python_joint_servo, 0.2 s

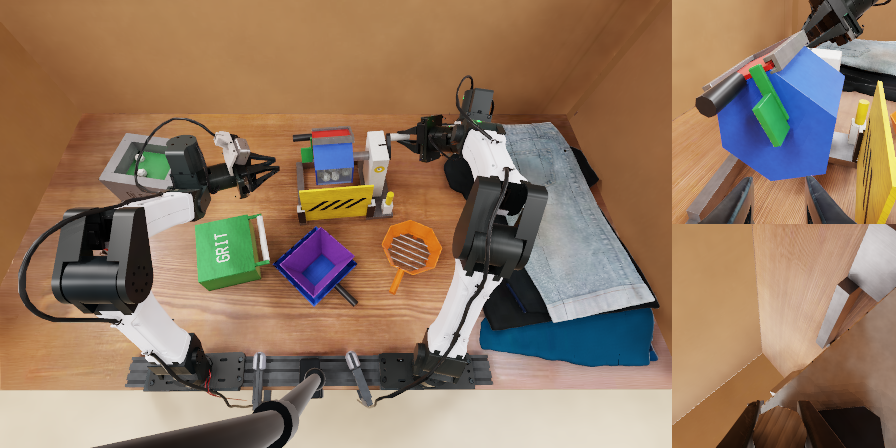R joints -11 122 98 -30 -52 72, 526 -218 171, 51 70 -50, -65 -6 -76, 18. L joints -2 106 55 29 65 19, 427 97 185, 39 -91 -14, -92 -40 1, 25. Camera -48 -50 805, 46 0 -89, 0 -100 0
right.servo_j([-0.185, 2.130, 1.705, -0.529, -0.904, 1.258])
right.gripper.move(0.018)
left.servo_j([-0.035, 1.849, 0.965, 0.504, 1.143, 0.326])
left.gripper.move(0.025)

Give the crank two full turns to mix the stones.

right.servo_j([-0.175, 2.181, 1.721, -0.473, -0.935, 1.266])
right.gripper.move(0.014)
left.gripper.move(0.026)
